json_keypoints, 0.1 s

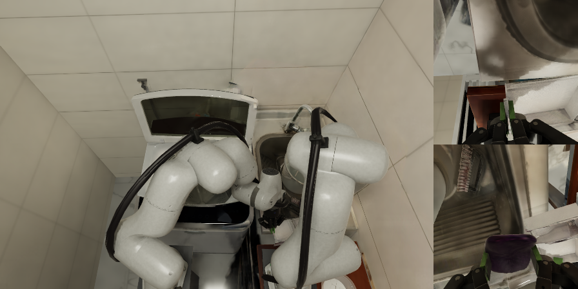R 291 -384 98, -4 32 -95, -99 8 7, 58. L 178 -219 51, -49 -14 -86, 24 -97 1, 6. Camera -97 23 1270, 52 3 -85, 4 -100 -1
{"right": {"points": [296.0, -422.4, 211.8, 329.9, -386.5, 95.6, 252.1, -380.5, 101.1]}, "left": {"points": [237.2, -202.3, 154.2, 180.9, -231.2, 51.4, 174.7, -206.3, 51.0]}}

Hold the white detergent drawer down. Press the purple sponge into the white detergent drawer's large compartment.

{"right": {"points": [315.3, -429.2, 201.8, 329.9, -391.8, 86.9, 289.6, -388.7, 90.0]}, "left": {"points": [222.8, -180.7, 154.2, 163.6, -201.2, 51.4, 160.6, -181.4, 51.1]}}
